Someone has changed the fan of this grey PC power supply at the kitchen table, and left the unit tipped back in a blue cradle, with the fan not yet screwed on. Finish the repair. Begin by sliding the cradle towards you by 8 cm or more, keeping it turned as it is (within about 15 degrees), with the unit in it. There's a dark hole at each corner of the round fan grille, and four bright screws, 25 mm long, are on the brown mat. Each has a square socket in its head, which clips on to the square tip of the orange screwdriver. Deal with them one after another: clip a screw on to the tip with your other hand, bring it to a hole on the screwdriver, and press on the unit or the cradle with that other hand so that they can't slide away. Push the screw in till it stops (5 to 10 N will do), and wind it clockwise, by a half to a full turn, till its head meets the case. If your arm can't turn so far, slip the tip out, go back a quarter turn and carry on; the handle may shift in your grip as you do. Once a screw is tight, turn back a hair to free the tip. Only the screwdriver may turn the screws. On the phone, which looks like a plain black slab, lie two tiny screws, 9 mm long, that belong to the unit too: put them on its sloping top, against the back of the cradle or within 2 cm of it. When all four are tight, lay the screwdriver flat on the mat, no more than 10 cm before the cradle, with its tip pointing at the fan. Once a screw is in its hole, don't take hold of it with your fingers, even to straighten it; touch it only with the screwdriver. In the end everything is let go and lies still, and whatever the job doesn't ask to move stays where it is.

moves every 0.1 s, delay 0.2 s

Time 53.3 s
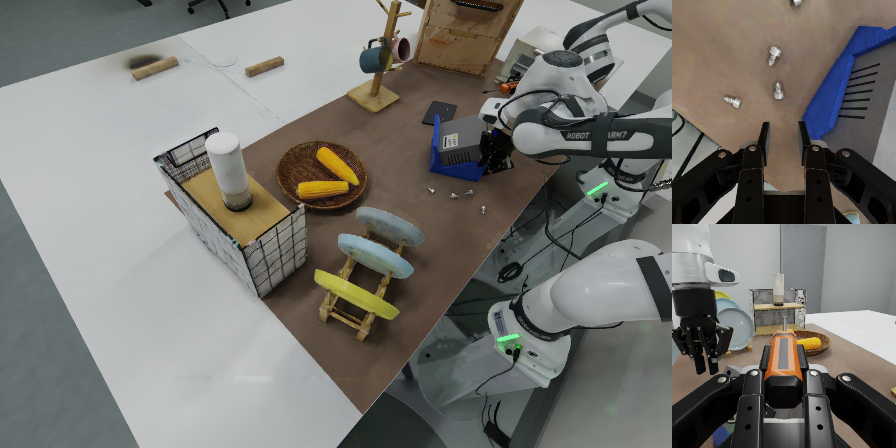C556 R644627461411489455454500589025e777549448 L625661404508599511477491597030e664553294

R501498500 L499515501504499503500
R501498500 L499514502503499503500
R502498500 L499512503503499502500
R501498500 L499510504503499502500
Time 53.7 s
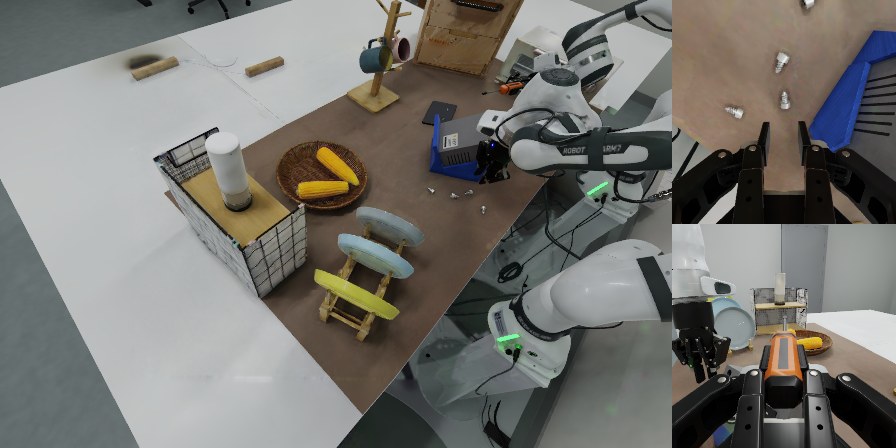C556 R644627460412490454454500589025e777549449 L625667402506599513477489597030e664553294

R501498500 L499509505
R501498500 L499509505
R501498500 L499509506
R501498500 L499508506
